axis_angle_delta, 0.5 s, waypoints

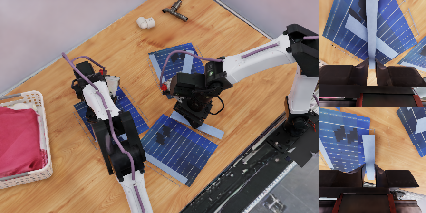R 222 -70 45, 26 14 -96, 36 -93 -3, 29. L 416 152 34, 11 -22 -97, -84 -55 3, 19. Camera -190 460 1186, 39 -36 -85, -68 -74 0

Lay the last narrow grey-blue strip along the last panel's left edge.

right position: 0.2 2.0 1.3; rotation: -0.22 0.05 -0.97 5.6; gripper: 1.9
left position: 0.5 1.9 2.6; rotation: 0.01 -0.09 1.00 27.5; gripper: 0.6
